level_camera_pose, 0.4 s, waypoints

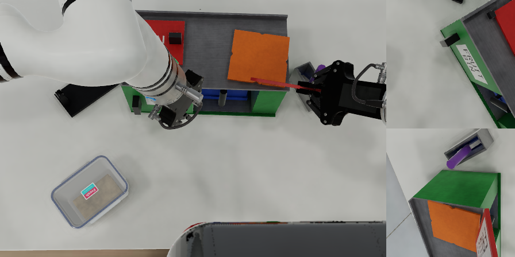R 166 545 247, -56 69 46, -17 45 -88, 5. L -7 594 236, 22 97 14, 53 -24 81, 22. Camera 791, 0 95 32, 100 0 0
R541636312444569546483545412005 L498648309522597514553476581022

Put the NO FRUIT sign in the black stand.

R527645304467588534464521409000 L499649309522597514553476581022
